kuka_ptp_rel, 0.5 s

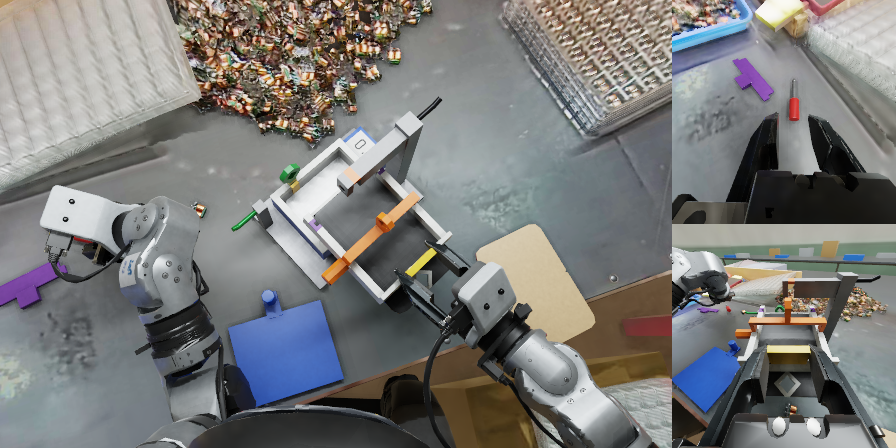R joints 9 -56 19 -35 41 2 7, 237 -85 134, 69 68 -24, 70 -71 -1, 40. L joints -34 -1 30 -5 -31 40 83, 281 308 60, 13 74 -66, 98 -18 -1, 31. Camera 107 3 718, 28 0 -96, 2 -100 0

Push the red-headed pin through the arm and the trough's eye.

R: PTP_REL {A1 -5.82, A2 2.40, A3 2.44, A4 0.47, A5 0.15, A6 4.35, A7 -1.98}
R: GRIP(0.0)
L: PTP_REL {A1 -0.03, A2 -0.64, A3 2.58, A4 3.58, A5 4.05, A6 -2.29, A7 -5.44}
L: GRIP(32.4)
